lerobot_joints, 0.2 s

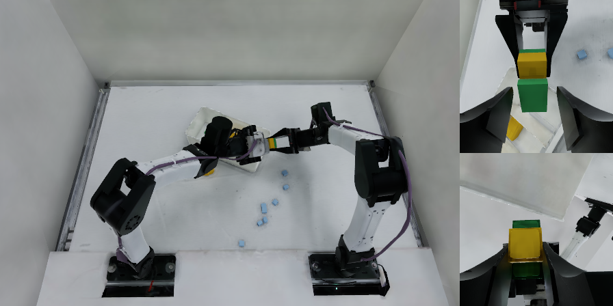R joints 7 110 68 -25 -58 87, 363 -96 132, 11 87 -48, -88 -14 -45, 31. L joints -40 99 59 16 29 41, 342 -56 160, 31 -89 -34, -88 -14 -46, 54. Camera -173 42 969, 52 -1 -86, -1 -100 0
{"right_j1.pos": 7.0, "right_j2.pos": 109.5, "right_j3.pos": 68.2, "right_j4.pos": -24.6, "right_j5.pos": -58.2, "right_j6.pos": 86.6, "right_grip.pos": 33, "left_j1.pos": -39.7, "left_j2.pos": 99.1, "left_j3.pos": 59.4, "left_j4.pos": 16.3, "left_j5.pos": 28.8, "left_j6.pos": 41.2, "left_grip.pos": 57}

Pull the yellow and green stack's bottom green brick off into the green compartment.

{"right_j1.pos": 7.0, "right_j2.pos": 109.3, "right_j3.pos": 68.0, "right_j4.pos": -24.7, "right_j5.pos": -58.0, "right_j6.pos": 86.4, "right_grip.pos": 0, "left_j1.pos": -39.4, "left_j2.pos": 99.5, "left_j3.pos": 59.4, "left_j4.pos": 17.1, "left_j5.pos": 28.8, "left_j6.pos": 40.7, "left_grip.pos": 58}
